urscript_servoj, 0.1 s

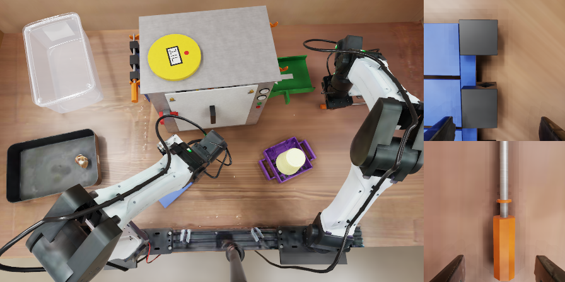R joints -10 124 94 -53 13 75, 424 -367 46, 6 -25 -97, -100 -7 -5, 43. L joints -46 91 47 -43 -16 -84, 217 107 42, 23 16 -96, 65 -76 3, 54. Camera 64 30 783, 30 0 -96, -2 -100 -1
servoj([-0.1704, 2.1686, 1.6429, -0.9250, 0.2315, 1.3146]) # right
rq_move(138) # right
servoj([-0.7964, 1.5896, 0.8181, -0.7502, -0.2875, -1.4707]) # left
rq_move(108) # left

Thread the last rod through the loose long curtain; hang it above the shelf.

servoj([-0.1727, 2.2318, 1.6312, -0.8881, 0.2368, 1.2934]) # right
rq_move(137) # right
servoj([-0.7665, 1.6097, 0.7697, -0.7041, -0.2823, -1.4411]) # left
